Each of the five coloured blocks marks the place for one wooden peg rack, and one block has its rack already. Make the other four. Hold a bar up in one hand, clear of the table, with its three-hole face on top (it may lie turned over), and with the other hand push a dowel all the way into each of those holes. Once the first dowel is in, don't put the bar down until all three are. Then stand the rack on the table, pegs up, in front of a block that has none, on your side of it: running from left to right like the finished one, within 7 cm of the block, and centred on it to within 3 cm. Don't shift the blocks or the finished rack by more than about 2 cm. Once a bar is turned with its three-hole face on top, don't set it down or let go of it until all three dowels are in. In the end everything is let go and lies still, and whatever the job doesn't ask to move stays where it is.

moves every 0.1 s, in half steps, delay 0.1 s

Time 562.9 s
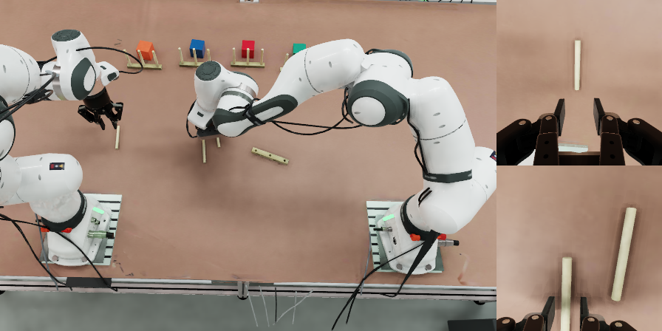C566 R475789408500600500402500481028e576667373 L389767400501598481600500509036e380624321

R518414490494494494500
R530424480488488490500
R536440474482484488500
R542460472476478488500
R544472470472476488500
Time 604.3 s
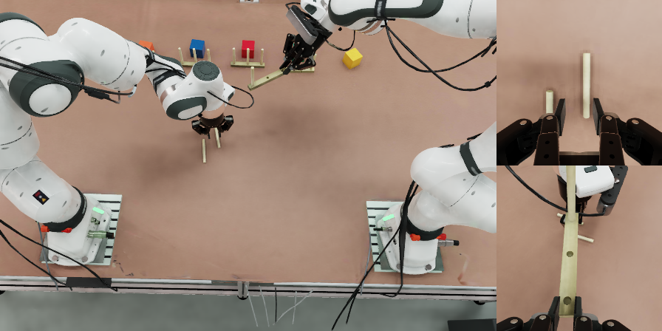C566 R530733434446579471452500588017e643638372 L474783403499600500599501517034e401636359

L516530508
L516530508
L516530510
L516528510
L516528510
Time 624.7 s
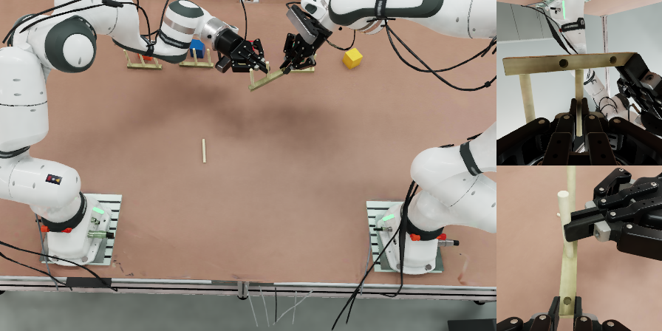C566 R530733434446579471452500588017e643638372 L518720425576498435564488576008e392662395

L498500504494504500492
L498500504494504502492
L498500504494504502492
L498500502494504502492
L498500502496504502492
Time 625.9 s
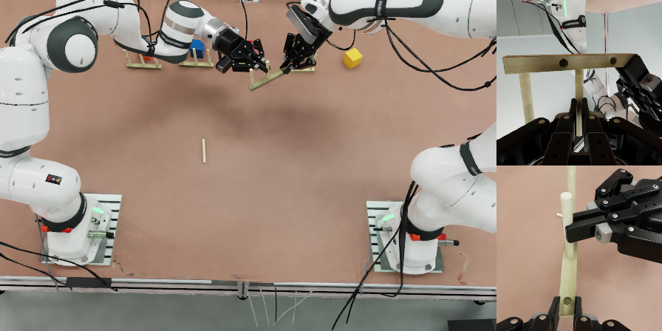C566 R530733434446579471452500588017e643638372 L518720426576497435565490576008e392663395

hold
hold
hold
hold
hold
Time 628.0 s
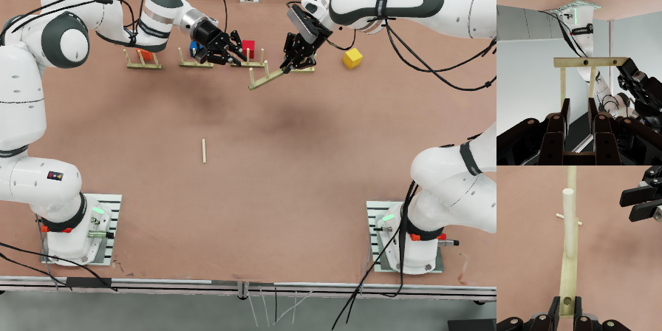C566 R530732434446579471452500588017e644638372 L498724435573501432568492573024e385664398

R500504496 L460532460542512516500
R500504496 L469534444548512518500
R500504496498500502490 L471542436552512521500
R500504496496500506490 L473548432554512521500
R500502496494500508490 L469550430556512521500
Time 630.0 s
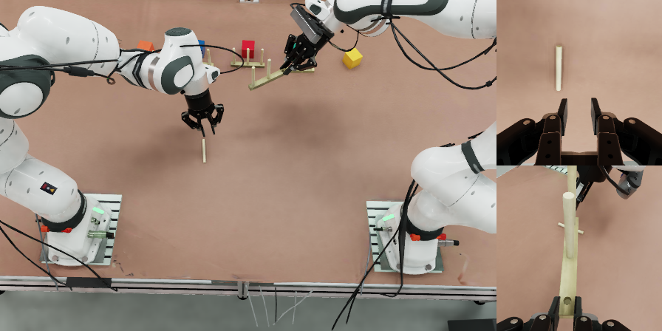C566 R530734434441573467451500587017e648642376 L471767394515594469598491519030e391630353

R498492498 L466516470534508510505
R500494498 L466518474534506510500
L476510478526504506500
L480506478522502504500
L482502484520502504500
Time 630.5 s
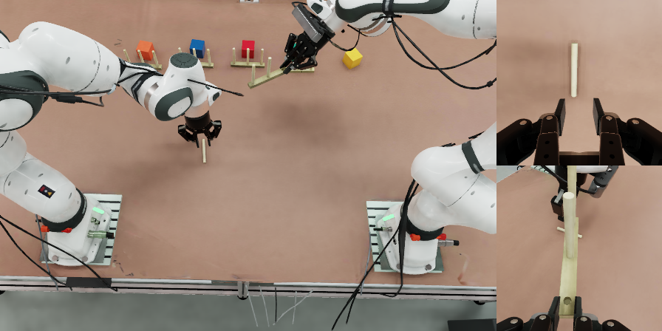C566 R530732434439571466452500588017e649642376 L467773388505599484599497512035e391628347

L482502486520502504500
L484500486518502502500
L486498484518502500500
L486498486518502500500
L486496486518502500500
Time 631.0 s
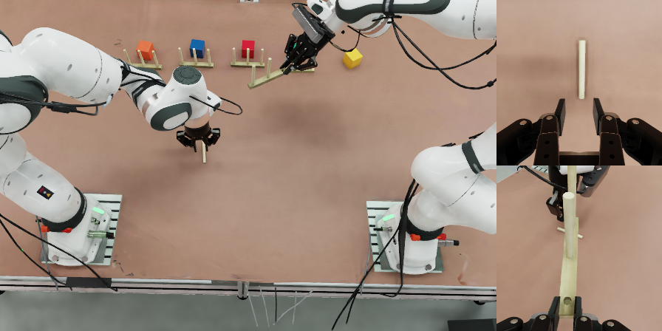C566 R530733434438571466452500588017e649642376 L465776385500600492600501509035e391628346

L488494486516502500500
L492490490512500498500
L494488494508498496500
L496486498508498496500
L496486500508498496500
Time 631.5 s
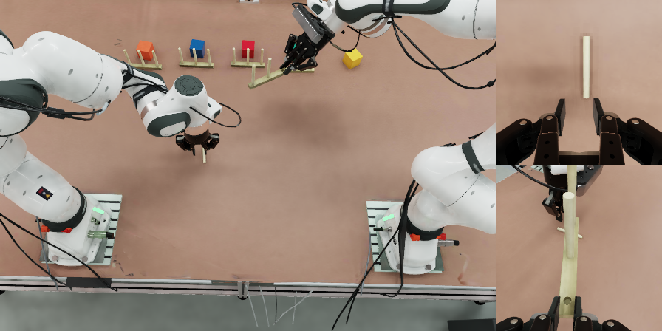C566 R530733434438571466452500588017e649642376 L464777383498600496600503507035e392628345

L496486500508498496500
L496484500506498494500
L496484500506498494500
L496486498506498494500
L496486498506498494500
L496486498506498494500
L496486498506498496500
L496484498506498496500
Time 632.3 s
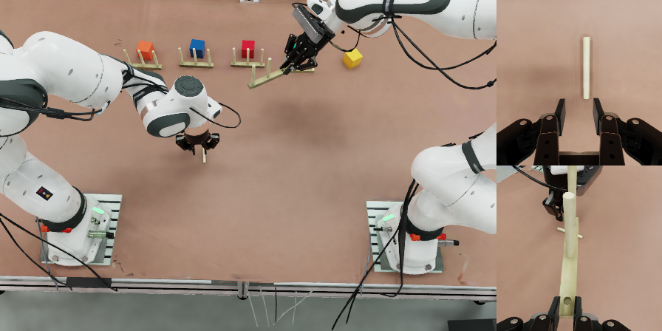C566 R530733434438571466452500588017e649642376 L463777384498600497600503507035e391628345

L496486498504498496500
L496488498
L496490498
L498490498
L498490498
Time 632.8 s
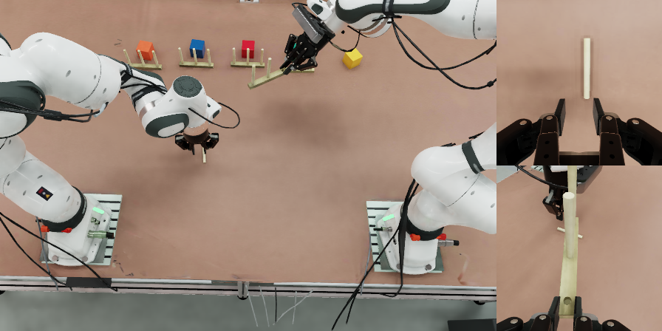C566 R530733434438571466452500588017e649642376 L463776384498600498600502507035e391627344

L498490498
L498490498
L498490498
L498492498
L498494496
L500496496
L502498496
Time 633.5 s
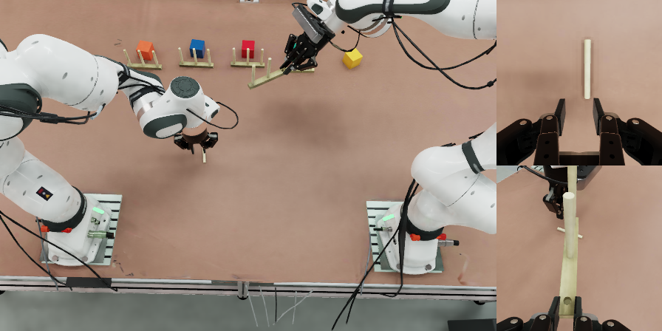C566 R530733434438571466452500588017e649642376 L463775384499600500600501508035e390627342

L502500496
L502500496
L502500496
L504500498
L504500498
L504500498
L504500498
L504500498
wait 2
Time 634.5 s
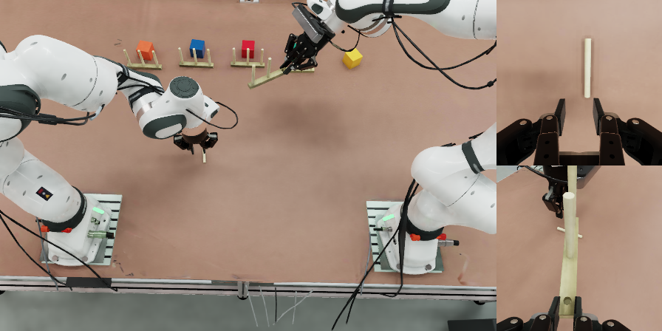C566 R530733434439572467452500588017e649642376 L463775383499600499600501508035e390627342

hold
hold
hold
L506522514
L512540526
L514550532
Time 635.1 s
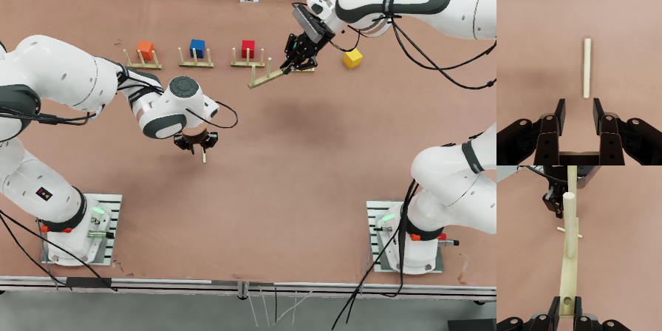C566 R530733434439572467452500588017e649642376 L463775384500600500600500509035e390627343

L516562528
L518566522
L520562516
L520550512
L518544510
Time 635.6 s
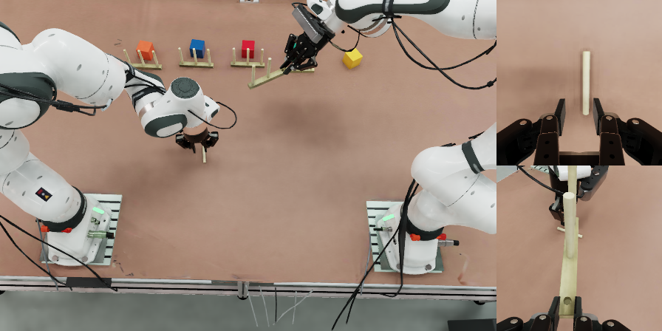C566 R530733434439572467452500588017e649642376 L463782388500600499600500508035e394630349

L516538508
L512534508
L512532506
L510532506
L510530506
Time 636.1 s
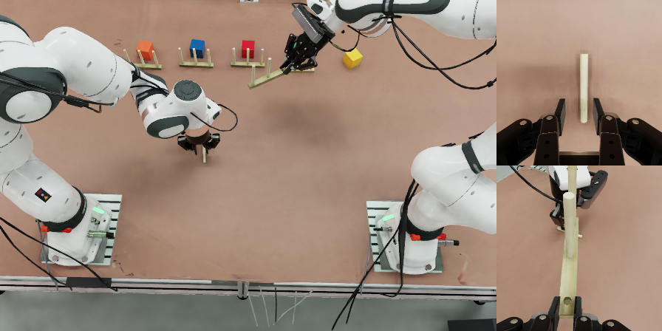C566 R530733434439572467452500588017e649642376 L464786388500600499600500508035e396632353

L510528506
L510526504
L510524504
L510522504
L510522506
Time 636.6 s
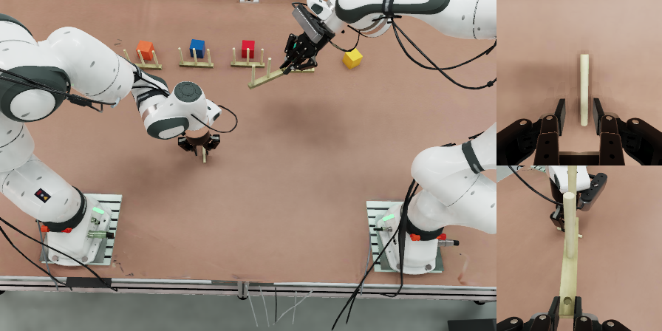C566 R530733434439572467452500588017e649642376 L464787388500600499600500508035e397632354

L510522506
L510522506
L510522506
L510522504
L510520504
L510518504
L508516504
L508512504
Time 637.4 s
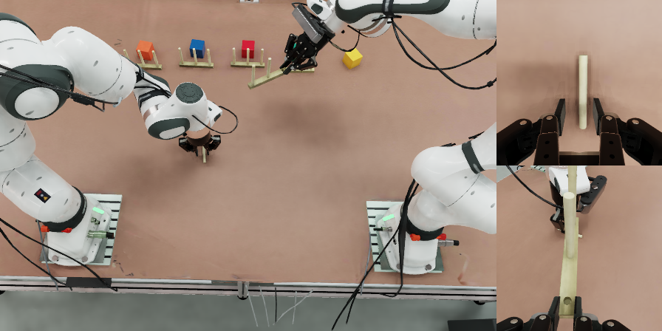C566 R530733434439572467452500588017e649642376 L464789388500600499600500509035e398633355

L506512504
L506510504
L506510502
L506512502
L504512502
L504512504
L504510504
L504510504
L506510502
L506510502
L506510502
L506510502
L504510502
L504510502
L504508502
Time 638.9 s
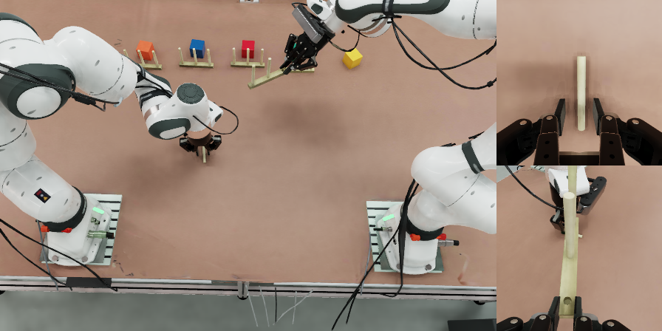C566 R530733434439572467452500588017e649642376 L465789389500600499600500508035e399634356

L502506502
L502504502
L500504502
L500504502
L500504502
L500504502
L502504502
hold
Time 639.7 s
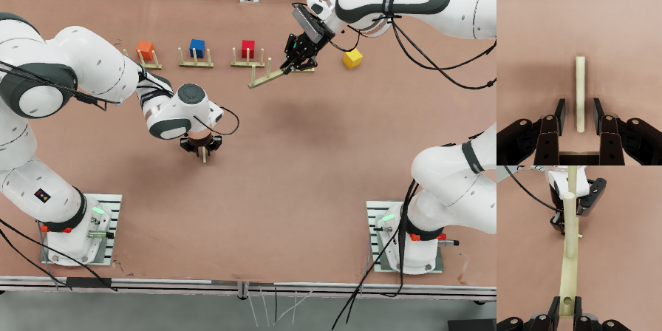C566 R530733434439572467452500588017e649642376 L465790389500600499600500508035e399634357

hold
hold
hold
hold
L500500502500500500465
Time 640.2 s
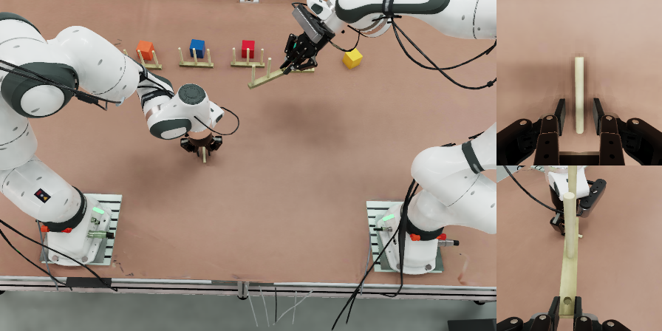C566 R530733434439572467452500588017e649642376 L465790389500600499600501508035e399634357

L498500500500500500465
L498500500500500500465
L498500500500500500480
L498500500500500500492
L498500500500500500492
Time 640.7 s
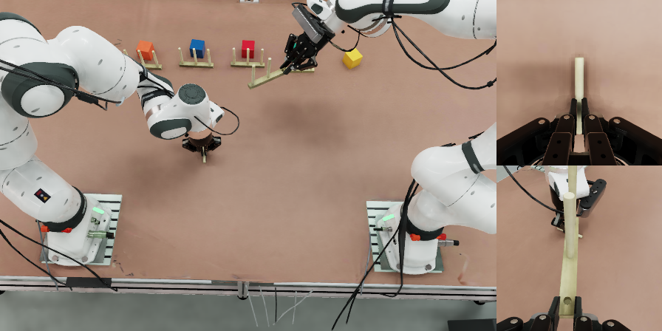C566 R530733434439572467452500588017e649642376 L465790389500600499600500508008e399634357

L498500500500500500492
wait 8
L500470502
L500440504498500498492
L500412508
L502392522490498494492
L502386536482496490492
L502398538480496488492
L506410546476496486492
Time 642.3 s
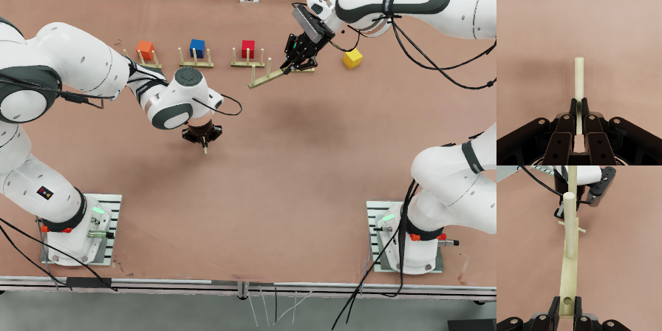C566 R530733434439572467452500588017e649642376 L467778393504600495599497512008e394630352

L512418546470494482492
L520428542468496482492
L526426544466496478492
L530422546466496476492
L534428542466496476492
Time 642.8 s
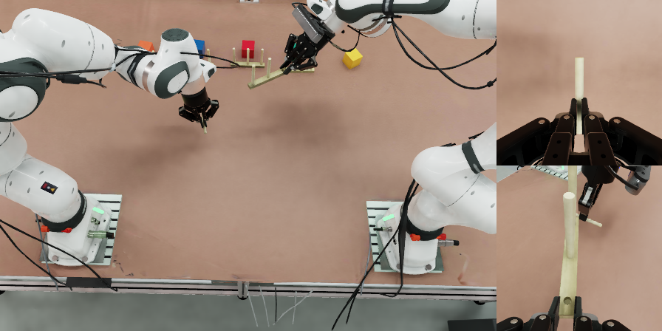C566 R530733434439572467452500588017e649642376 L467766405514597481598490519008e389629352

L538428546464494474492
L546428548462494472492
L548434544464496472492
L554430545464496470492
L562426545462496468492
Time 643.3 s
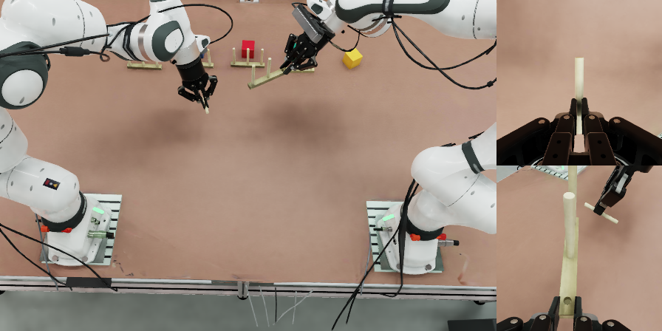C566 R530733434439572467452500588017e649642376 L469754415526590466594484529008e387631358

L562428537464496470492
L566422539464496468492
L572418539464496466492
L570422533466496468492
L574416533466494466492
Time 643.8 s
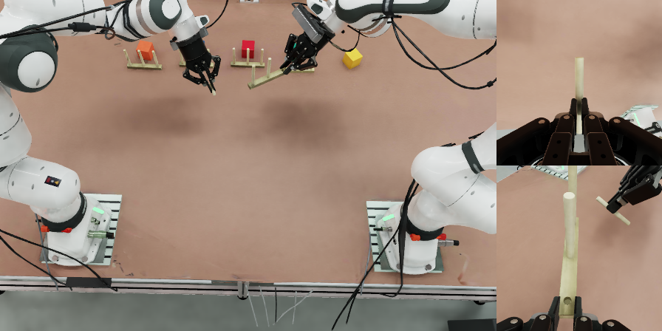C566 R530733434439572467452500588017e649642376 L476744424539579453590479538008e387635368

L580412533464494466492
L576414527466494468492
L582410527464492468492
L586406527462492466492
L584408523464492468492
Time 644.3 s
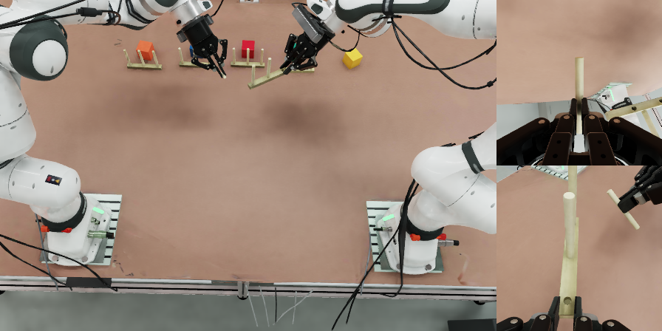C566 R530733434439572467452500588017e649642376 L485733430552564443584475548008e387641377

L588404521464492468492
L592400521464492466492
L590400517466494466492
L590396519464492466492
L590392519464492464492
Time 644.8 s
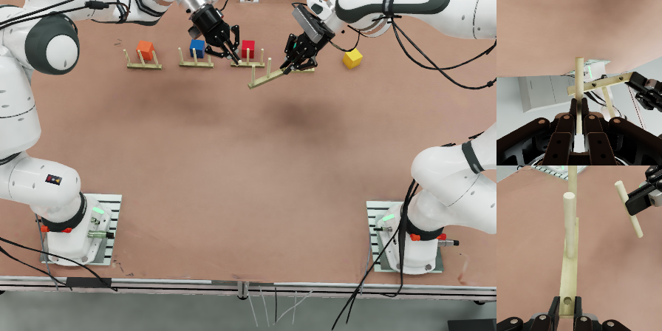C566 R530733434439572467452500588017e649642376 L497723435563546437577475558008e389649385

L584394519464492466492
L584394517464492464492
L586392517464492464492
L572404513470494468492
L570420501476496472492
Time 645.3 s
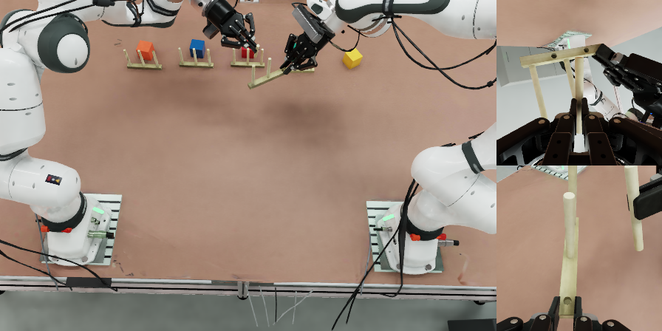C566 R530733434439572467452500588017e649642376 L511712438572526436569477568008e391656391

L572432491480498474492
L576446475486500478492
L580458465490500482492
L578468463494498484492
L572472465494498484492
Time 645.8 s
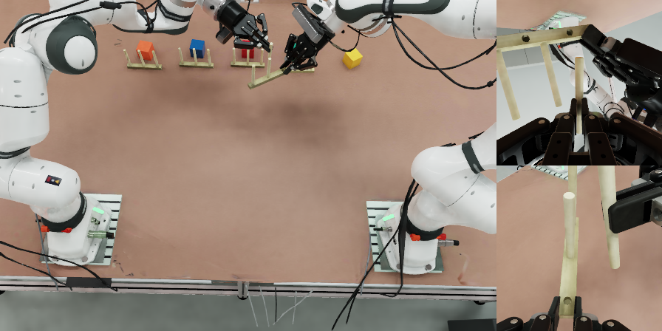C566 R530733434439572467452500588017e649642376 L520710435574517435567478571008e394661393

L554468477494498486492
L540472484496498486492
L532474490496498486492
L528478494496496484492
L526480494496498484492
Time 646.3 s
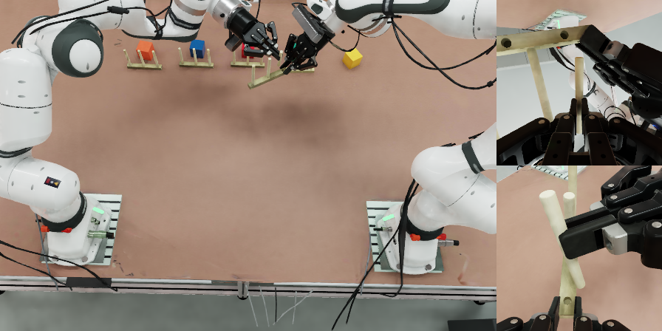C566 R530733434439572467452500588017e649642376 L526713431574516434568479571008e397662393

L524476494496498484492
L522476496498498484492
L522476496500498484492
L522474498500498484492
L522476496500498482492
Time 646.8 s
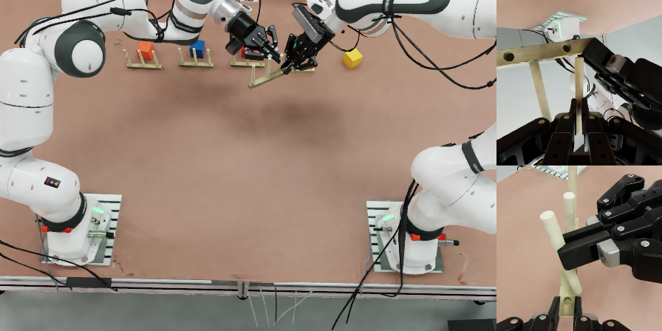C566 R530733434439572467452500588017e649642376 L527716430574516434567481571008e398663394

L520478496500498482492
L520478496500498482492
L520478496500498484492
L520476496500498484492
L520476496500498484492
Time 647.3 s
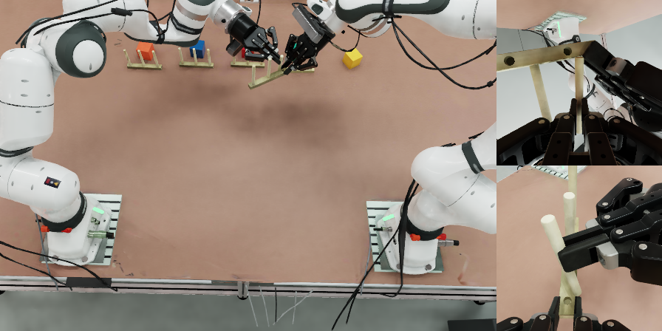C566 R530733434439572466452500588017e649642376 L527717430574515434567480571008e398664394

L520476496500498484492
L520476496500498484492
L520476496500498484492
L518476496500498486492
R496498498 L516476496500498490492
R496500496 L510482496
L504484500
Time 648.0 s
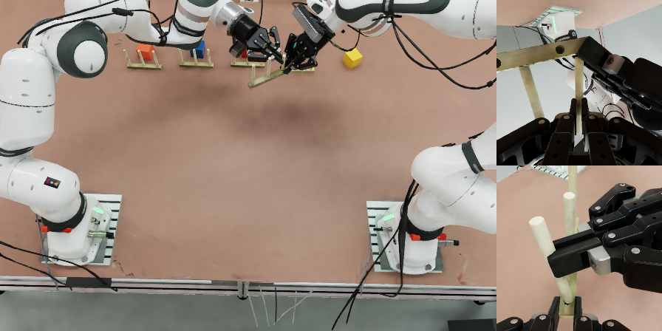C566 R530732434439572467452500588017e648642376 L529716430575511435566477572008e398665394

L500486502
L498486504
R502502502 L498486504
R502502502 L498486502
R502502502 L498486502
L498486502
R502502502 L498486502
L498486502
L498488502
L498488502
L498490502
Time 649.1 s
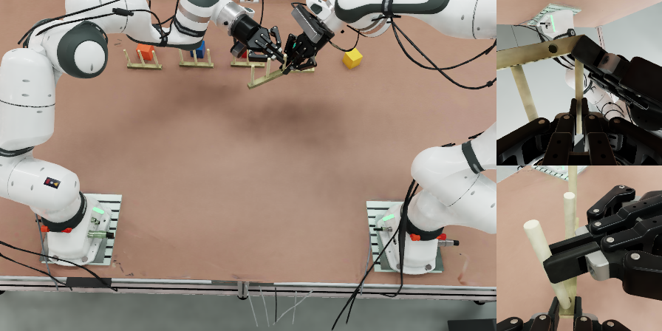C566 R530732433439572466452500588017e648642376 L530715430576510435565476572008e399665394

L496490502
L496492502
L496492500
L496492500
L496492500
L496492500
L496492500
L496492500
L496494500
L496496500
L496498500
hold
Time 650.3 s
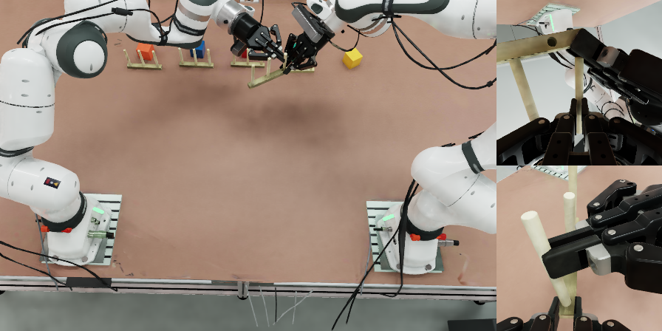C566 R530733434439572467452500588017e648642376 L530714430576511436565475572008e398664394

hold
hold
hold
L498502496
L498502496
L498502496
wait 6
L498502502
L496506502
L498508500
L498510500
L500510500
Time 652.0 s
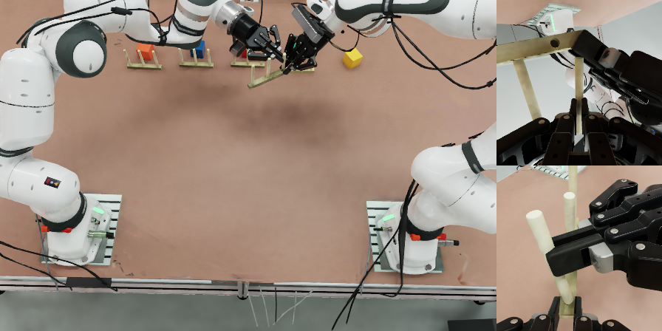C566 R530733434439572467452500588017e648642376 L529714430576510435565476572008e398664394

L500510502
L502510502
L502510502
L502512502
L502512502
L502514504
L502514504
L502514506
L502514506
L502514506
L504514506
L504514506
L504514504
L504514504
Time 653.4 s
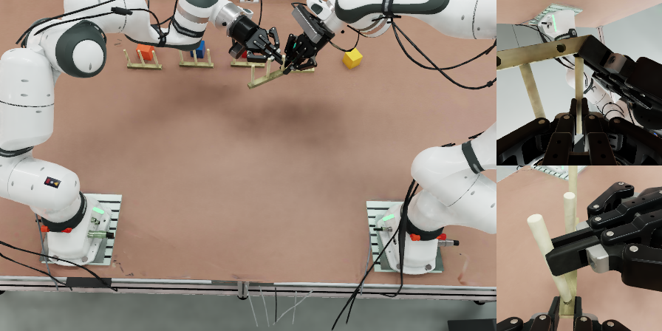C566 R530733434439572467452500588017e648642376 L529716429575510435565477572008e398664394

L504514504
L504514504
L502512504
L502512504
L502512504
L502512504
L502512502
L502510502
L502510502
L500510502
L500510502
L500510502
L500510502
L500510502
L500508502
L500508502
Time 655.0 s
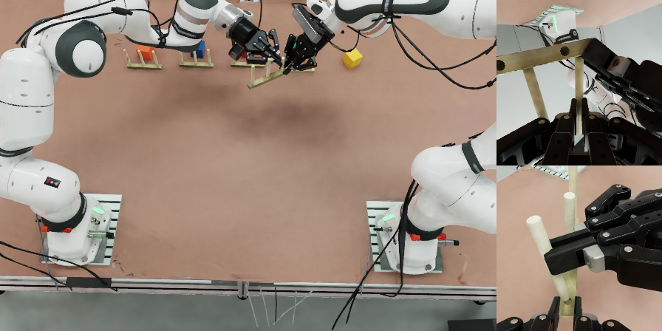C566 R530733434439572467452500588017e648642376 L528717429575510435565477572008e398664394

L502508502
L502506502
L502506502
L502506502
L502506502
L502506502
L502506502
L502506502
L502502502
L502496502
L502492502
L502486502
L504484506
L506482508
L506480510
L508478512
L508478512
L508478510
L508480508
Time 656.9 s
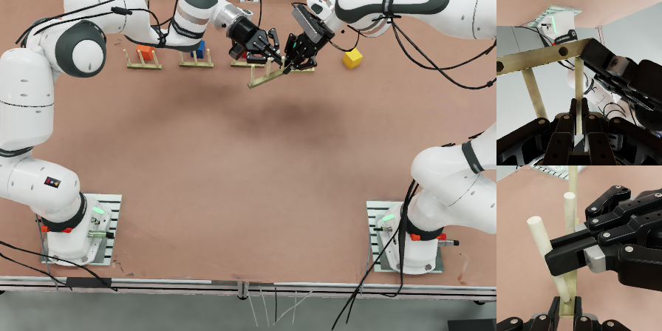C566 R530733434439572467452500588017e648642376 L529716429576510435565475572008e398664394

L508480508
L508480508
L506480508
L506480506
L506480506
L506480506
L506480506
L506480506
L506480506
L506480504
L506486500
L504490496
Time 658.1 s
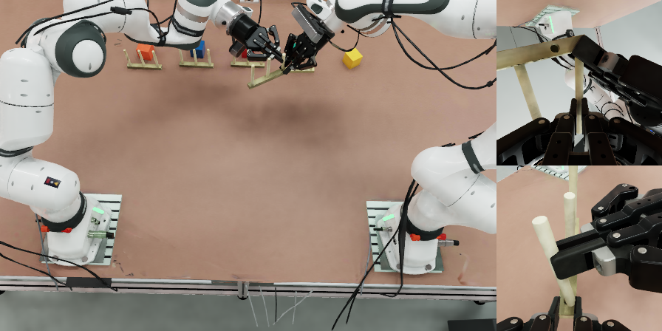C566 R530732434439572467452500588017e648642376 L529715431576510436564475573008e398664394

L502496496
L502496496
L502496496
L502498496
L502498496
L502498494
L502498494
L502498494
L502498494
L502498494
L502498496
L500498496
hold
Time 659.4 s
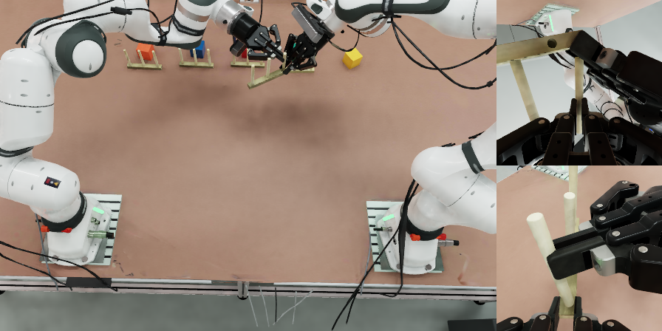C566 R530732434439571466452500588017e649642376 L530714430576510436564476573008e398664394

hold
hold
hold
hold
hold
hold
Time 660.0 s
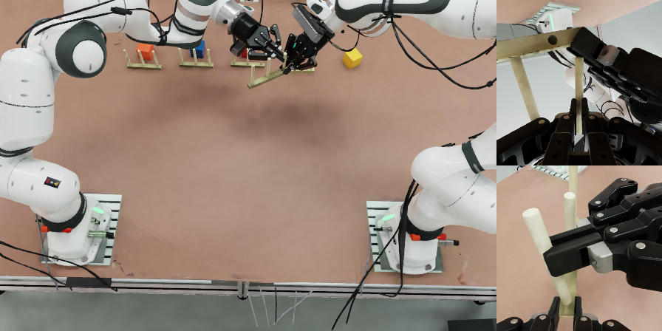C566 R530733434439571466452500588017e649642376 L530713430576510436565476572008e398664394

L498504502
L498508502
L498512502
L500512502
L500514500
L502514500
L502514498
L502516498
L502516498
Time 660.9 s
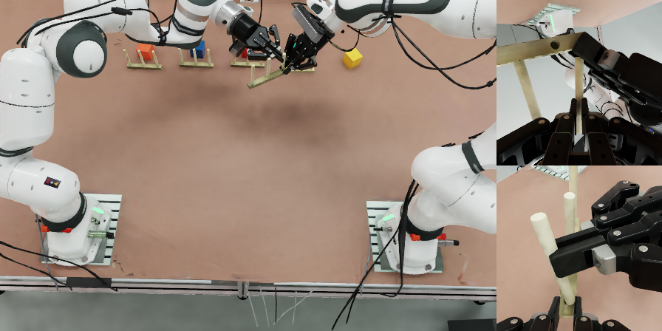C566 R530733434439571466452500588017e649642376 L529714431576510436565477573008e398664394

L502516498
L502514498
L502514500
L502514500
L502514500
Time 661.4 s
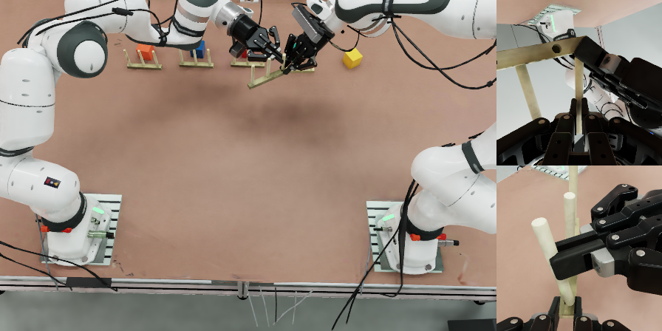C566 R530733434439571466452500588017e649642376 L529715430576510436565477573008e398665394

L502516500
L502514498
L502512500
L502508500
L502508500
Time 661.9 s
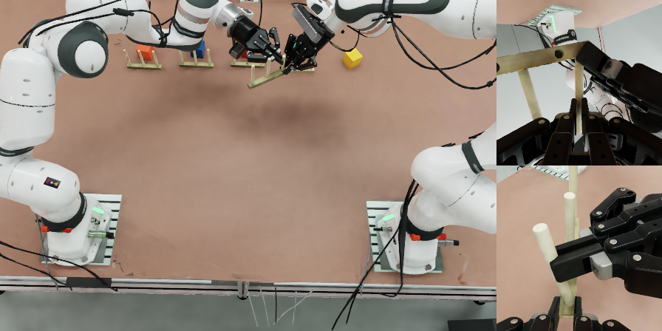C566 R530733434439571466452500588017e649642376 L529717430576510435565478573008e398665394

L502508500
L502508500
L500508498
L500508498
L500508498
L500508496
L498508496
L498508496
L498508494
L498508494
L496508492
L496510492
L496510492
L496510492
L496510492
L496510492
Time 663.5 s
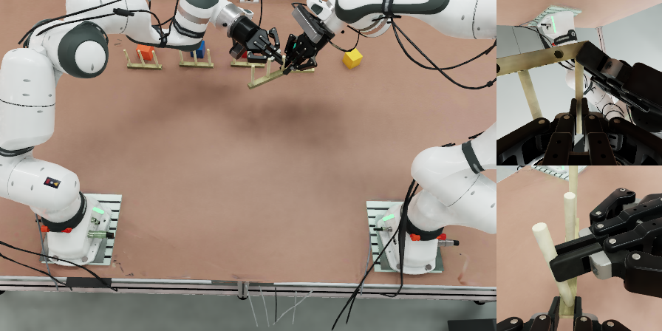C566 R530733434439571466452500588017e649642376 L529717430576510435565477572008e398665394

L496508492
L496508494
R500496502 L496506496
R500496504 L496504496
R500496504 L496504496
R500496504 L496504496
R500496504 L496504496
R500496504 L496504496
R500496504 L496504498
R500496502 L496504498
